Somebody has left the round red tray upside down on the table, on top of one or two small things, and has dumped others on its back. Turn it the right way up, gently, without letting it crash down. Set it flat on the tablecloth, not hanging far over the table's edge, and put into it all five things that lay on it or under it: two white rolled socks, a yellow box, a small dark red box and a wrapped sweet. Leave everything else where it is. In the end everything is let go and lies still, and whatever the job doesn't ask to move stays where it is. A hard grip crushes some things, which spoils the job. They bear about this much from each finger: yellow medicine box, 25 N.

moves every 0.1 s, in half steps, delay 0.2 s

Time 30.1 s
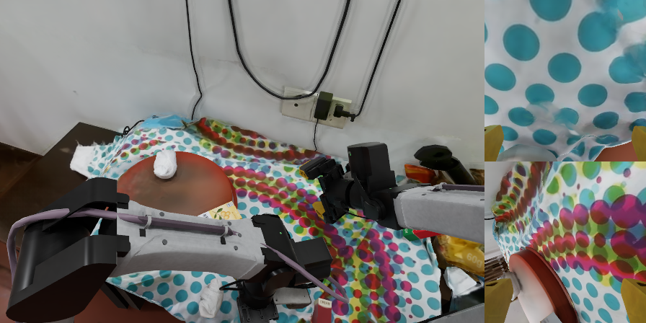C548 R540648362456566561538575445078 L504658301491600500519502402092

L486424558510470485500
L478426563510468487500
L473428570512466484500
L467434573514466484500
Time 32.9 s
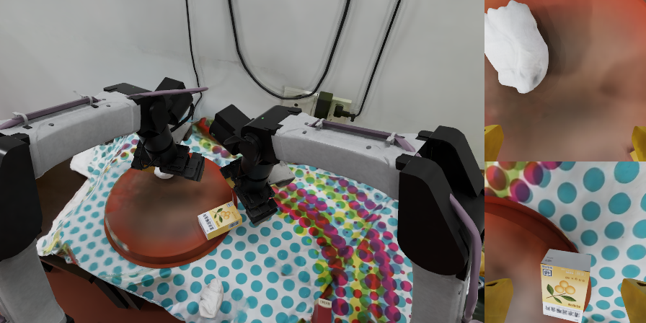C548 R501642349489598515548519415078 L459640371499597524598506479092

R466512484488506489500 L473482552512476496500
R474512483491504491500 L478480545512482496500
R477512481491504491500 L481480541512484498500
R479510481489502491500 L483480539512484498500
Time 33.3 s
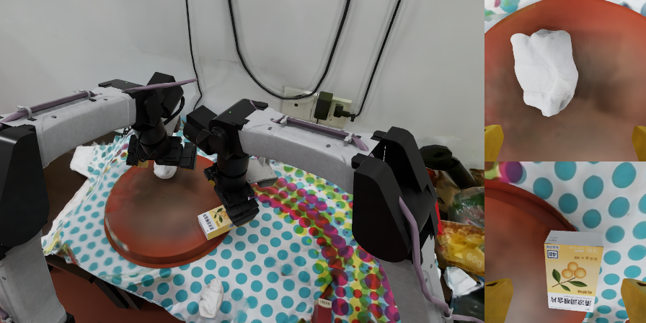C548 R494642349495600508546510412078 L454641377498597526600504492092

R479512481489502491500 L481480537510484499500
R483512482491500493500 L482482535510486499500
R485512482491500493500 L482480535510486499500
R487512480491500493500 L482480533510488499500
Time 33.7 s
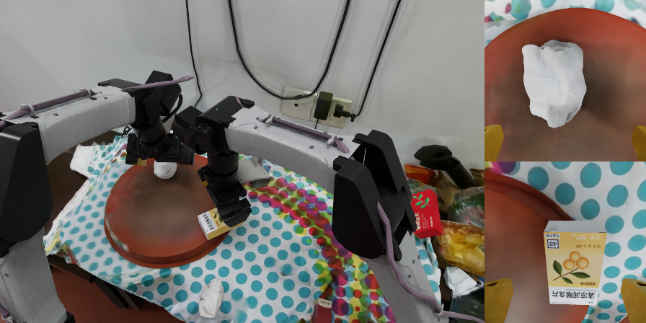C548 R491643348498600504545504411078 L453641379497596527600503499092

R487512482493500493500 L484480532510488499500
R489512481493500493500 L484478530510490499500
R494510483495500493500 L488478528510492499500
R496510482495498495500 L489478526508494499500
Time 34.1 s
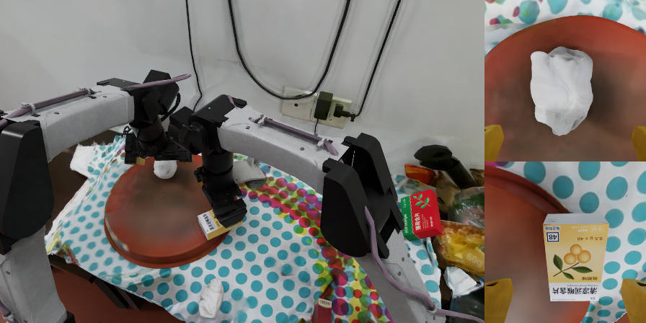C548 R489643347499600501544501410078 L452642381496596528600503503092

R498510484497498494500 L489478524508496501500
R498510484497498494500 L491478523508496501500
R498510484497498494500 L489478522508496501500
R498508486 L490482517506496501500
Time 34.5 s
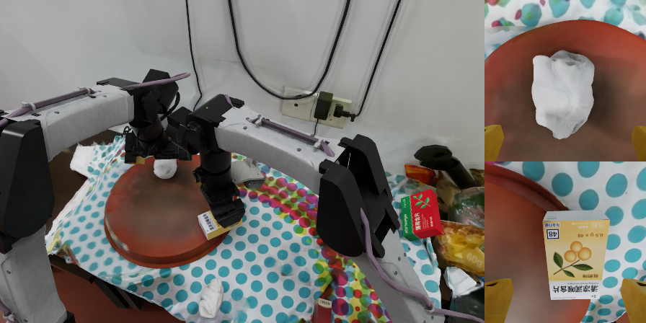C548 R489643347500600500544500410078 L451641382496596529600502504092

R501504494 L493490509
R504502497 L499496504
R504502499
R504502501
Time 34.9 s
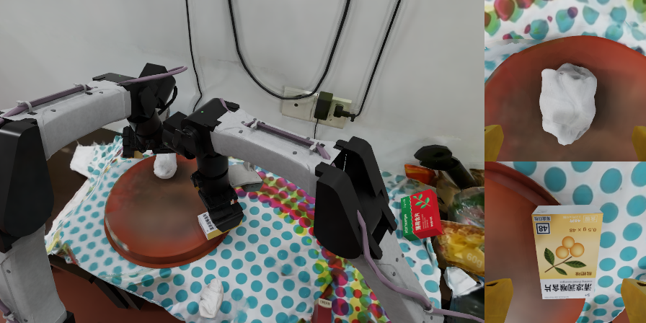C548 R488644345501600499544498410078 L450639384496595532600503506092

R504502501
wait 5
R500514498 L500518500500506500500
R496526497 L500534500500512500500
R497536494 L500552500498514500500
R495538495 L496566488492514501500
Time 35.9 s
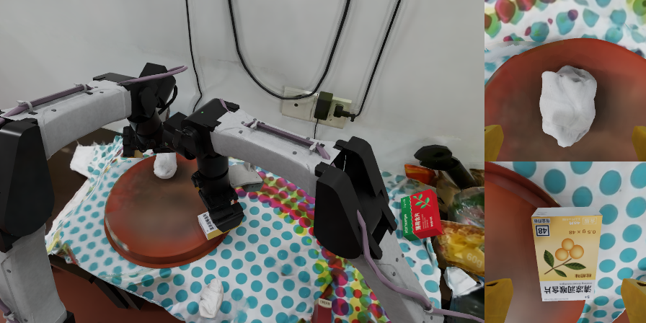C548 R488645345502600499544498410078 L450639385496594534600502506092

R497536494 L496566486490512501500
R497524494 L498548484490510499500
R497522494 L500540486492508499500
R497522494 L500536488494506499500
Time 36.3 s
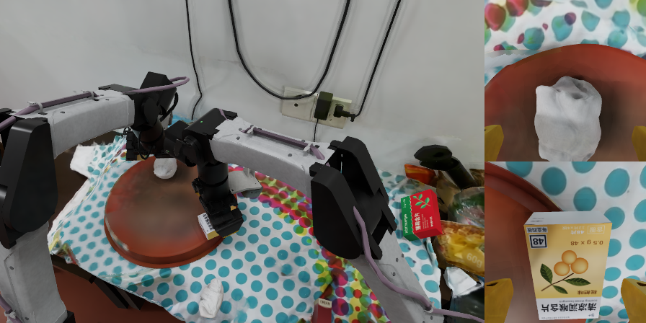C548 R488650345502600499544498410078 L450645387496594534600503502092

R499524494 L498540488494506499500
R499522494 L498540484494504499500
R497520494 L498540486494504499500
R497520496 L498538486494504499500
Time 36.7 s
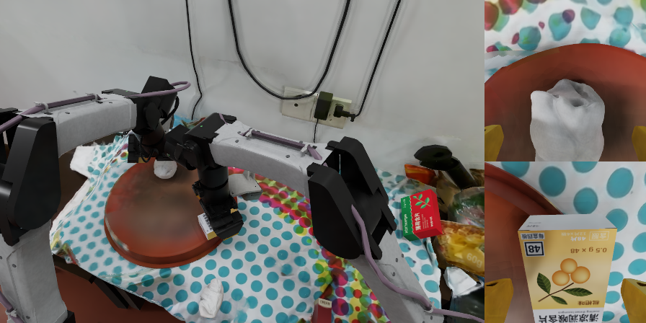C548 R488652345502600499544498410078 L450648388497594535600503501092

R499518494 L498534486492504499500
R499516494 L498530484492504499500
R499514496 L498528484494504499500
R497512496 L498524484494504499500
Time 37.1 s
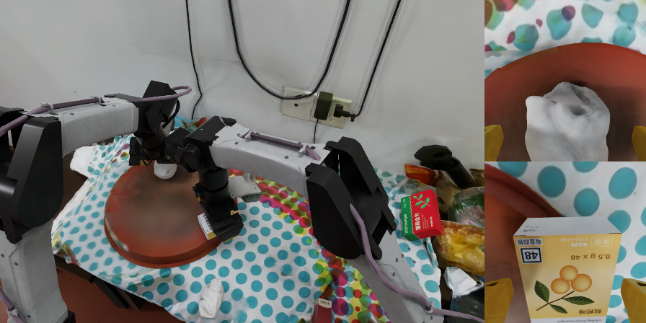C548 R488653345502600499544498410078 L450651388496594534600503501092

R497512496 L498522484494504499500
R497512496 L500522484494504499500
R497512496 L500522484494504499500
R499510496 L500522484494504499500
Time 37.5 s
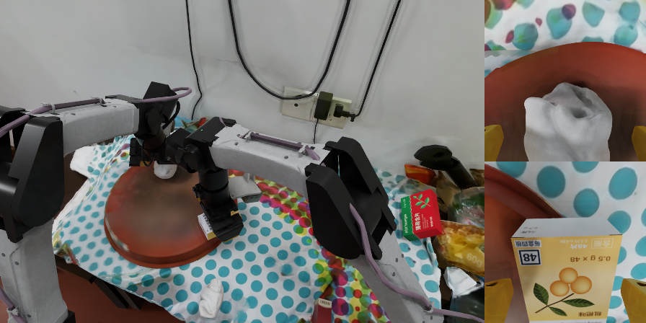C548 R488654345502600499544498410078 L450651388496594534600503501092

R499506496 L500516486494504499500
L499510492
L499504496
hold
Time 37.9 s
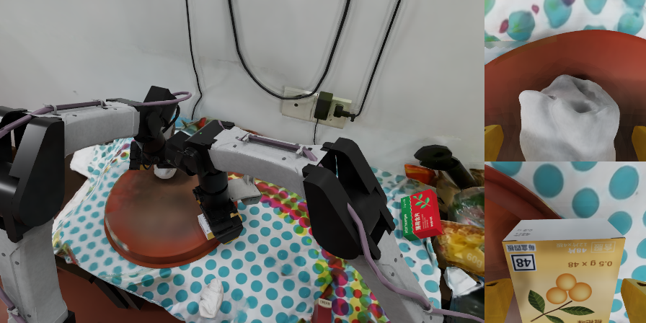C548 R488655344503600498544497410078 L450653386497595532600503500092

hold
hold
R500498500500500500495 L500500500502500500495
R500498500500500500495 L500500500500500500495
R500498500500500500494 L500498500500500500494
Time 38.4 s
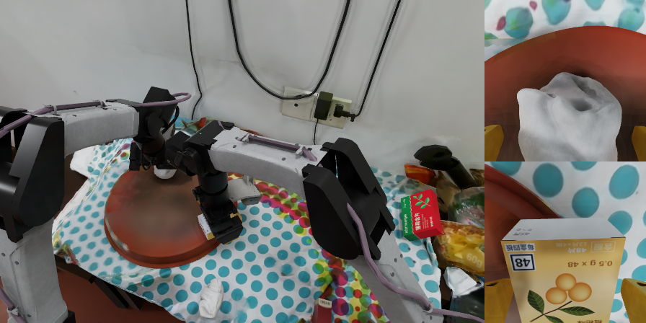C548 R488655344503600498544497410077 L450654386498595531600503499091

R500498500500500500494 L500496502502500500494
R500498500500500500494 L500496502502500500494
R500498500500500500494 L500496502500500500494
R500498500500500500494 L500496502500500500494
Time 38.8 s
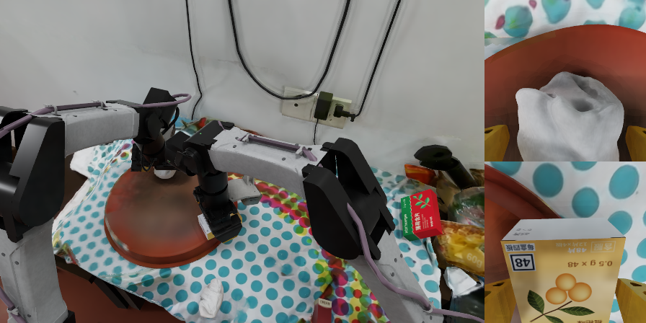C548 R488655344503600498544497410069 L450654386498595531600503499082

R500498500500500500494 L500496502500500500494
R500498500500500500494 L500496502502500500494
R498498500500500502494 L500496502502500500494
R498498500500500502494 L500496502500500500494
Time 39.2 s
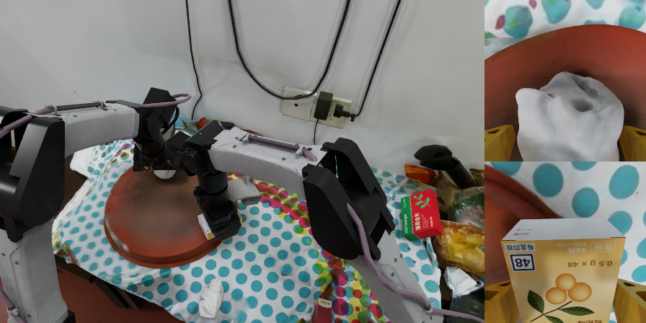C548 R488655344503600498544497410061 L450654386498595531600503499073

R500498500500500500494 L500496502500500500494
R500498500500500500494 L500496502502500500494
R498498500500500500494 L501496504502500500494
R498498500500500502494 L500496502502500500494
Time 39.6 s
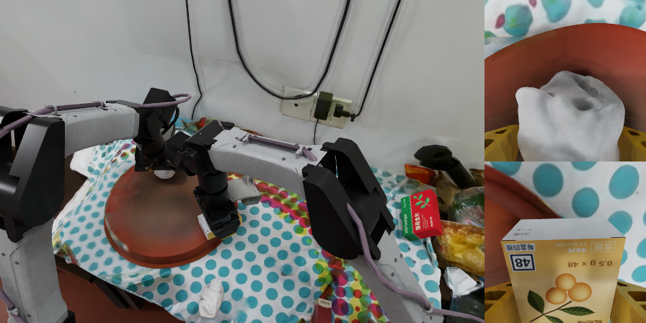C548 R488655344503600498544497410053 L450654386498595531600503499064

R498498502500500502494 L501496504502500500494
R500498500500500500494 L500496502502500500494
L502496502502500500494
L502496502502500500494
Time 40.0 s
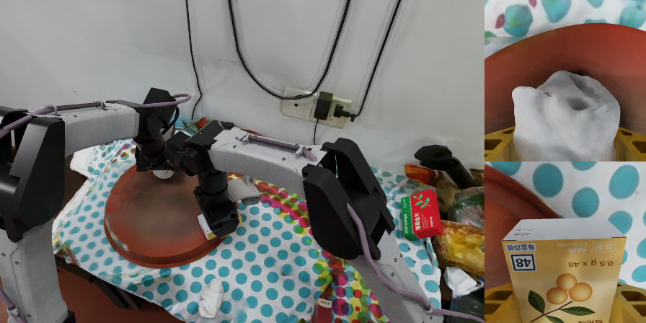C548 R488655344503600498544497410046 L450654386498595531600503499056

L502496502500500500494
L502496502500500500494
R498498500500500500507 L502496502502500498495
L502496502502500498495
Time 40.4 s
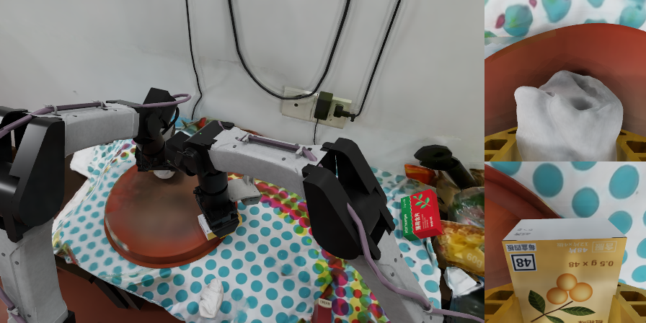C548 R488655344503600498544497410045 L450654386497595531600503499050

L502498502500500500507
hold
hold
hold
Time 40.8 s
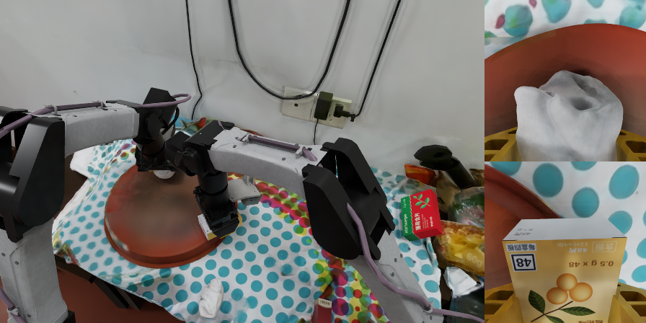C548 R488655344503600498544497410045 L450654386498595531600503499050

hold
hold
hold
hold
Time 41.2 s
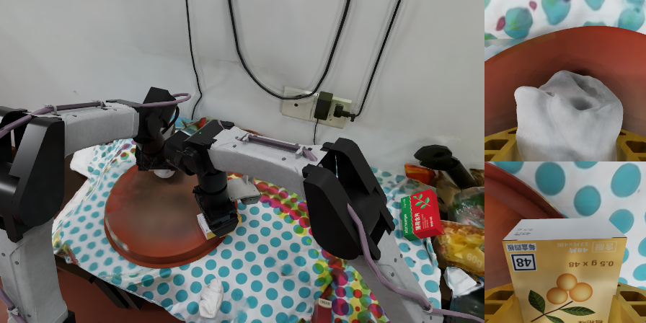C548 R487655345502600499544498410045 L450654386498595532600503499050

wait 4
R502474500 L500488500
R502448500 L500474500
R501440494503484504500 L499452504
R502444488503470506500 L495434509504498497500
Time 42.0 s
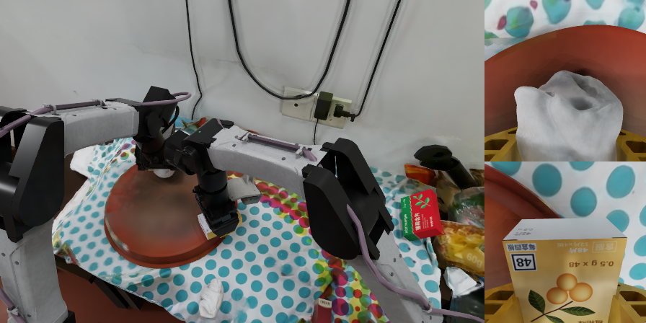C548 R488653344504600497544496410045 L450653386497595531600503499050

R512458472501454504500 L482438529506490497500
R514454466503446506500 L466446547508484497500
R521458461503442508500 L449464559508480499500
R522464457503440508500 L443492558502478500500
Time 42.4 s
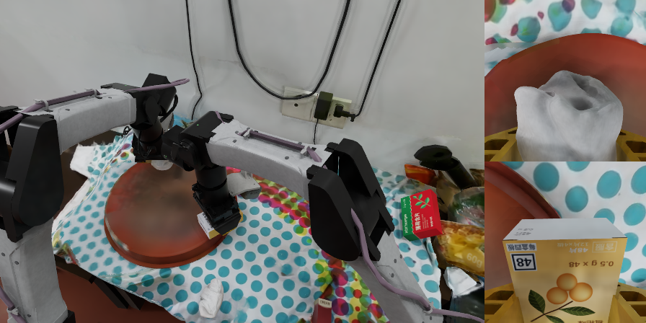C548 R489649342505600497555494416045 L449645387497595530600503500050

R526474454503438506500 L442518552496480503500
R526478452501438506500 L442524552494480503500
R528480452501438506500 L443520554498480502500
R528480452503438506500 L441518556500480502500
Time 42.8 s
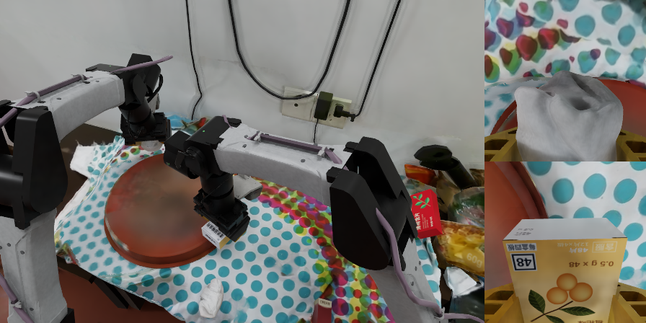C548 R492646335505600498575495434045 L441641397495595532599502510050

R528482450503438506500 L441522554498480502500
R527482448501438506500 L440528552498480502500
R530486450501438506500 L444540550498480502500
R532488449501438506500 L446548546498480502500
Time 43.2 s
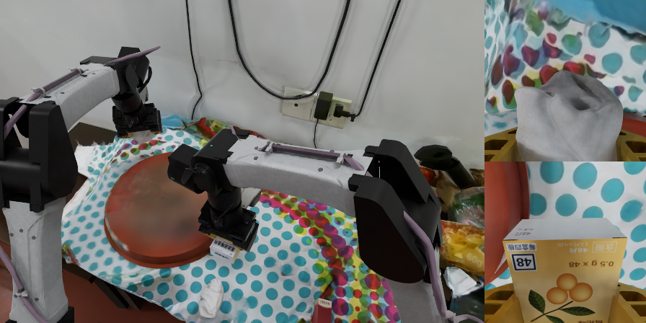C548 R496646328504600498591495459045 L434643407493595532598501519050

R529490448501438506500 L454562536496482503500
R529492448501438506500 L461572525496482503500
R529494448501438506500 L470572516496486503500
R530496450501438506500 L477568511499490504500
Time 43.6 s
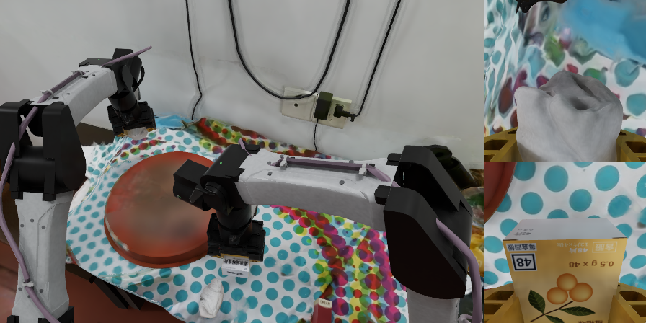C548 R500646320504600499599496486045 L427649414491595531596501526050

R530500450501440506500 L482560502499492504500
R530502452501440504500 L483560492495492505500
R530506452501440504500 L484562484490494503500
R528510454501440504500 L484558484490494503500
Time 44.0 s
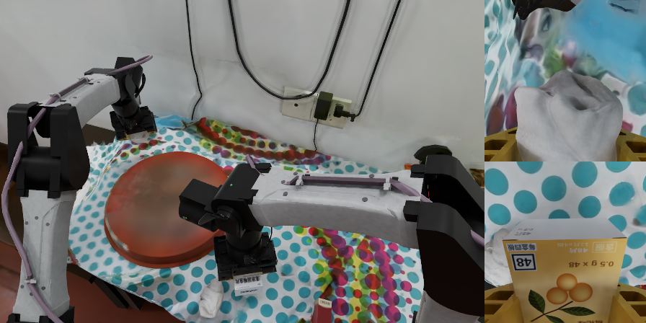C548 R504647312504600499599497515045 L426655418490594533596500529050

R527516458501438506500 L484550484492494503500
R527522460501438504500 L484546486492494503500
R526534466501444504500 L484540484492494503500
R522538471501452504500 L484538486493496505500
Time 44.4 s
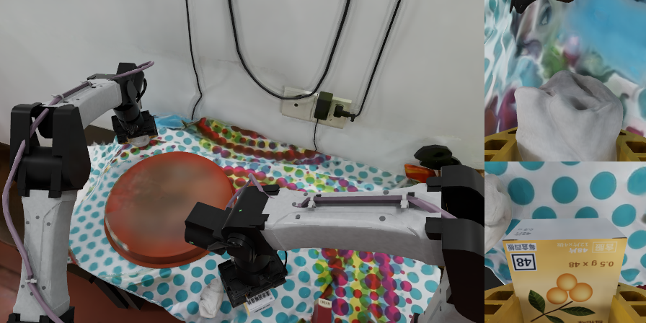C548 R507651305503600500590497543045 L426659417490594532596500530050

R520528481500464502500 L484536486493496505500
R518524487500476502500 L484536486492496503500
R513524494501484504500 L484536486492496503500
R513526494500488502500 L484536486492496503500
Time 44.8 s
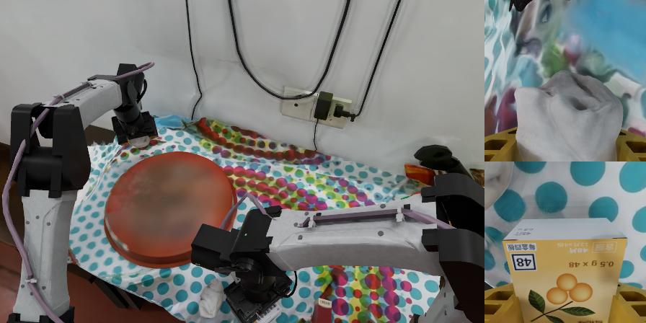C548 R508657301503600500580498560045 L426659417490594532595500530050

R515524492500490500500 L486530488494496503500
R515524492500492500500 L489520493496496503500
R515526494498494498500 L494508497
R515526494498494498500
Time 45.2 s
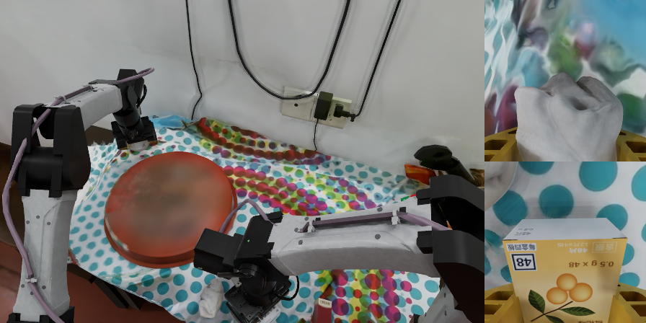C548 R508660301500600501577499564045 L424663416489595529595502531050

R515524494498494498500
R519522493
R517522494
R517518494
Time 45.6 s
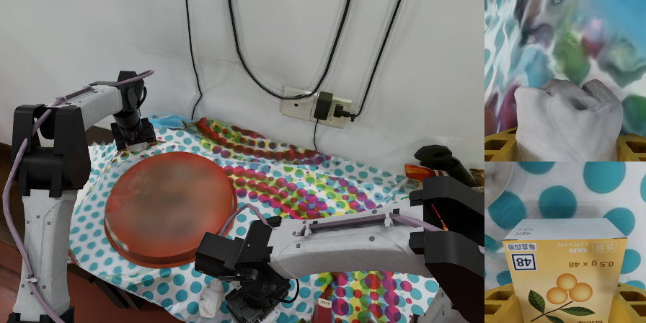C548 R508662301500600501576500565045 L424664415488595529595502532050

R517514494
R515512494
R515512494 L500496502
R515512494 L500496502
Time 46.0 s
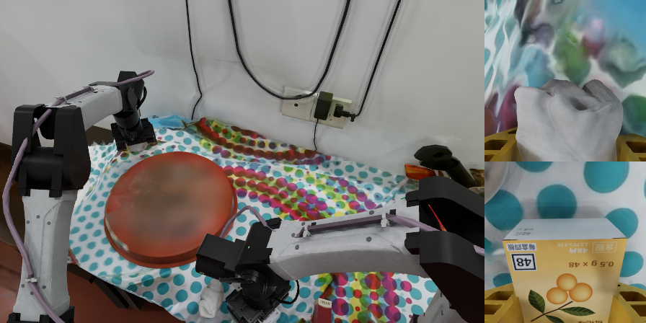C548 R508663301500600501576500565045 L424664415488595529595502532050

R512508496 L500496502
R506502499 L502496502
hold
L500496502
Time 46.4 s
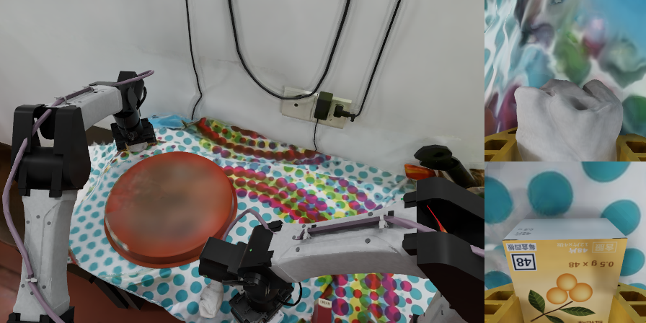C548 R510665300501600500575499566045 L424664415488595529595502532050

L502496502
L500496502
hold
hold
L500496502
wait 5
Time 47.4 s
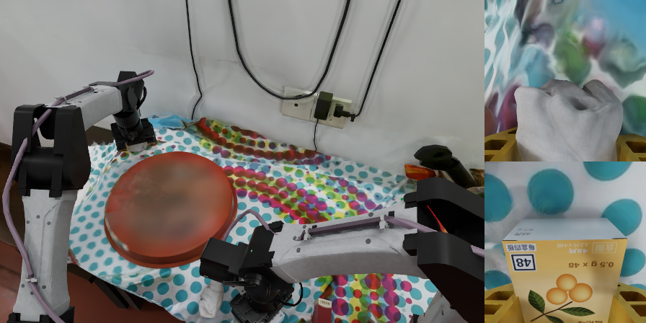C548 R510665300501600500575499567045 L424664415488595529595502532050

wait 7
R498496500500502500540 L502496500500500500540
R498494500500502500540 L502494500500500500540
R498470500500500500526 L502482498500500500525
R496448501500500500507 L503470494500500500505
R486424514504512512500 L505442491
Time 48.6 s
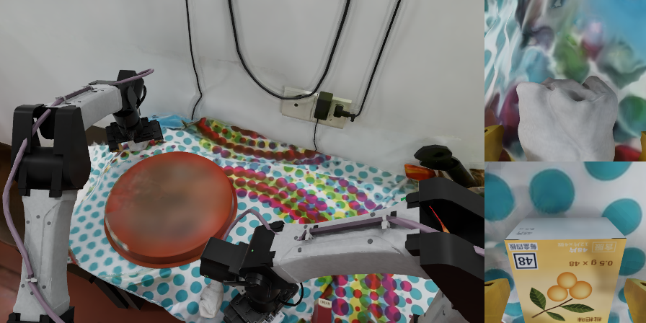C548 R511664300502600500575499567085 L424663415488595529595502532090

R471412528507522525500 L505414491
R477424539506536531500 L507394489510496497500
R484444547504542532500 L508380485513492492500
R492464547502546530500 L509394462514484486500
